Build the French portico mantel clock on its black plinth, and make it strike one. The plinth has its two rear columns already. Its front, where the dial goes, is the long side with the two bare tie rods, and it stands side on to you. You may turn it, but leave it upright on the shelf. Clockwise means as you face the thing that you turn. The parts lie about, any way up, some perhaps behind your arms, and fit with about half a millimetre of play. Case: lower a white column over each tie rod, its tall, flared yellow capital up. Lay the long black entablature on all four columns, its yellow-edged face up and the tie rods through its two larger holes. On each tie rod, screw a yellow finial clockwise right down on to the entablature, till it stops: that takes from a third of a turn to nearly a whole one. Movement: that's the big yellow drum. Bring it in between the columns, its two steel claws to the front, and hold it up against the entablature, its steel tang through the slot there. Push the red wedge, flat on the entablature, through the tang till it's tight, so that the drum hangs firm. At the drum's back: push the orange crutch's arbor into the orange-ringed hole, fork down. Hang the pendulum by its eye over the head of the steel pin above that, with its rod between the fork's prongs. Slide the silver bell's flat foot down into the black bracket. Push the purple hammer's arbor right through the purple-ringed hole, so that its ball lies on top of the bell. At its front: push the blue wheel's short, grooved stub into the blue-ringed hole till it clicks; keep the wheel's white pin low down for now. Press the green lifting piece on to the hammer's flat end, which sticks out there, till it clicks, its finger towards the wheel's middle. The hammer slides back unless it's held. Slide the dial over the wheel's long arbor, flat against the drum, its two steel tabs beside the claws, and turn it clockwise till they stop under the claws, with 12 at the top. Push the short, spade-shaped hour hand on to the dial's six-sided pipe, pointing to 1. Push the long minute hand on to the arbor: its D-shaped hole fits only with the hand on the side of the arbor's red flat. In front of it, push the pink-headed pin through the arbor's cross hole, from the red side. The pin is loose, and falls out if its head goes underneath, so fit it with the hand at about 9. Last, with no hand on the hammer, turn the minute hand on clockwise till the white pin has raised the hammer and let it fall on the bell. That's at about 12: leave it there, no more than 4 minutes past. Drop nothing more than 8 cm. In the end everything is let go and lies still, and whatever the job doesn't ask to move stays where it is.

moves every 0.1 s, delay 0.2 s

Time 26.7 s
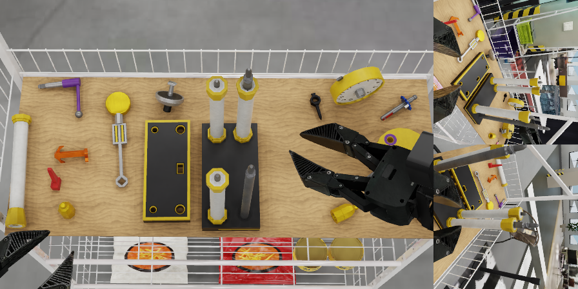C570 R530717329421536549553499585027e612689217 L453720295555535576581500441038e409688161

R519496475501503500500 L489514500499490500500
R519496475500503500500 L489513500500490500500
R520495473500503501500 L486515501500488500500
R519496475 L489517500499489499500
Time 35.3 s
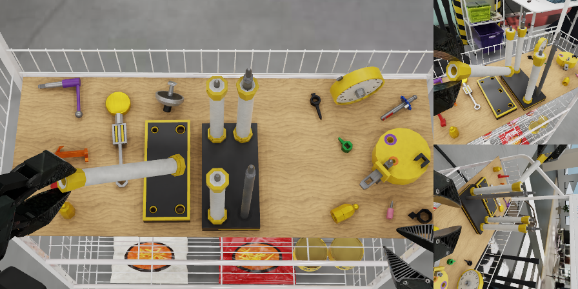C570 R557711297427534559563500578027e632675178 L460696310546568557468572439026e384653200

L508484504505515509490
L508484504505515507490
L503491504503508504490
L499497504
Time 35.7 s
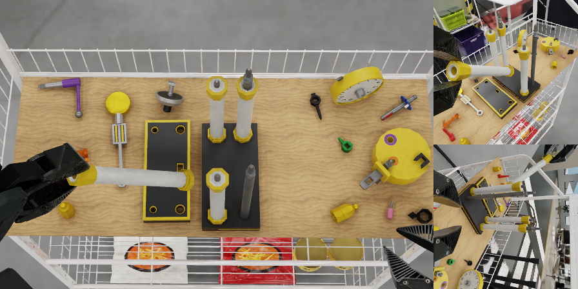C570 R557711297427534559563500578027e632675178 L464690310549572550445569454026e386657207

hold
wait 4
L504495500501507504490
L508489501503514507490
L509484504505516507490
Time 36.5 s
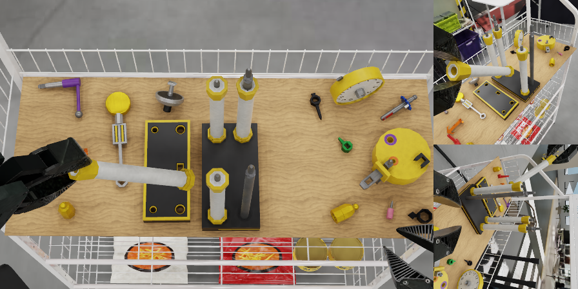C570 R557711297427534559563500578027e632675178 L465688310549573548440568458026e388658210

L508485504505516508490
L508485503505515508490
L508484503505515507490
L509484502505516506490
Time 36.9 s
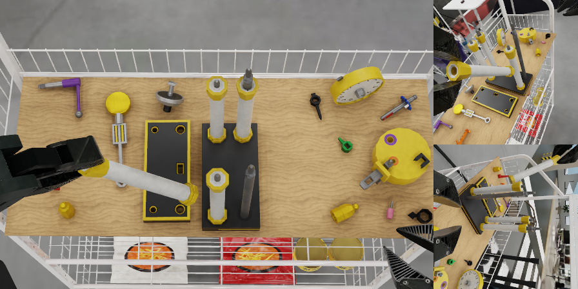C570 R557711297427534559563500578027e632675178 L469683310550576540424561479026e393659221

L509485502505516506490
L509485502505516506490
L509485503505516506490
L508485503505516506490
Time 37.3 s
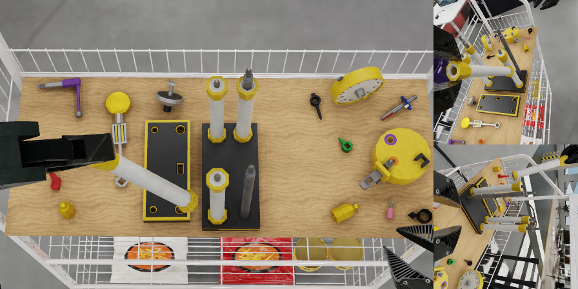C570 R557711297427534559563500578027e632675178 L473677311551579533416554503026e399656232

L508485502505517506490
L509485502506516506490
L510485503505516506490
L514485502505517506490
